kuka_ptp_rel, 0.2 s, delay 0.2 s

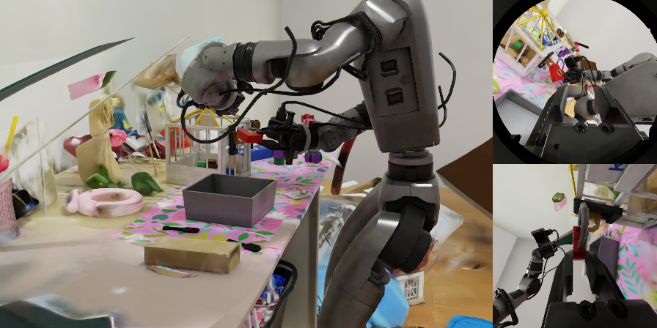R joints -2 -11 31 7 84 8 32, 231 26 117, 70 70 13, 19 -1 -98, 16. L joints -51 67 -33 19 -54 53 -88, 243 124 206, -15 -95 -27, -63 -12 77, 39. Camera -66 1226 368, 26 -94 -24, -96 -26 0

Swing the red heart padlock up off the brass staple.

R: PTP_REL {A1 -5.74, A2 -6.08, A3 0.14, A4 1.40, A5 -0.79, A6 4.75, A7 5.60}
R: GRIP(0.0)
L: PTP_REL {A1 -0.21, A2 0.43, A3 -1.36, A4 -0.06, A5 -1.28, A6 -0.70, A7 0.54}
L: GRIP(40.2)
